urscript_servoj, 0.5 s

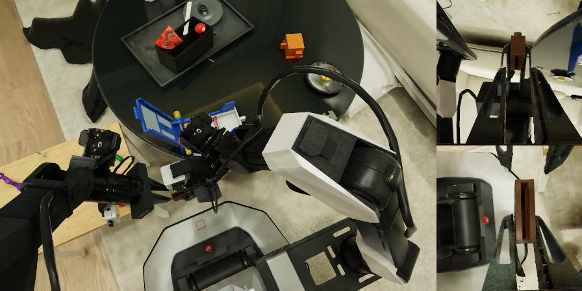R joints 36 127 -70 11 35 -40, 283 -9 111, -11 64 -76, 98 -6 -19, 14. L joints -31 129 -86 36 -41 -123, 294 33 149, -23 -63 -74, 97 -9 -22, 22. Camera 157 -33 742, 31 -13 -94, -39 -92 0
servoj([0.6259, 2.2234, -1.2208, 0.1961, 0.6073, -0.7027]) # right
rq_move(220) # right
servoj([-0.5418, 2.2555, -1.4951, 0.6253, -0.7226, -2.1462]) # left
rq_move(200) # left

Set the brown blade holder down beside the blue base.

rq_move(253) # right
servoj([-0.5102, 2.2300, -1.5263, 0.6900, -0.7296, -2.1165]) # left
rq_move(201) # left
